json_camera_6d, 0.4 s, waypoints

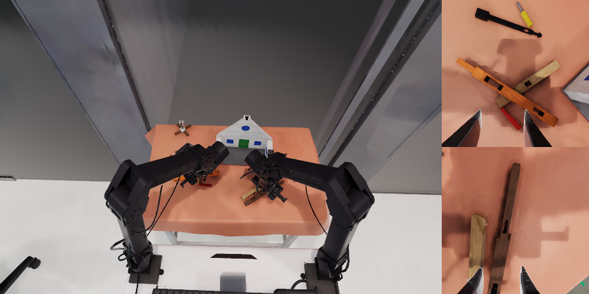R 171 164 1016, 11 42 90, 66 65 -38, 30. L -93 90 1008, -25 16 96, 73 -62 29, 38. Camera 991, 0 -57 -82
{"right": {"position": [0.171, 0.164, 1.016], "rotation": [0.744, -0.636, 0.208, 0.660, 0.647, -0.382], "gripper": 0.030}, "left": {"position": [-0.093, 0.090, 1.008], "rotation": [-0.642, -0.766, -0.043, 0.725, -0.624, 0.291], "gripper": 0.038}}

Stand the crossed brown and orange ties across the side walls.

{"right": {"position": [0.160, 0.177, 1.028], "rotation": [0.851, -0.493, 0.179, 0.512, 0.706, -0.489], "gripper": 0.029}, "left": {"position": [-0.092, 0.094, 1.025], "rotation": [-0.809, -0.570, -0.145, 0.471, -0.775, 0.422], "gripper": 0.038}}
